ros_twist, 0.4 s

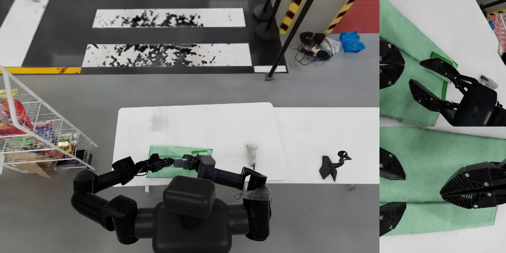R 356 36 55, 31 35 -88, 95 -7 31, 35. L 353 117 84, 27 -76 -59, -94 -34 1, 0. Camera 7 -4 1405, 41 0 -91, -4 -100 -1

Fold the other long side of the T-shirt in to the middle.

right_twist: {linear: {x: -0.175, y: 0.029, z: -0.006}, angular: {x: 0.09, y: 1.01, z: -0.10}}
right_gripper: {position: 0.036}
left_twist: {linear: {x: 0.042, y: -0.106, z: -0.066}, angular: {x: 0.11, y: 0.01, z: -0.94}}
left_gripper: {position: 0.000}
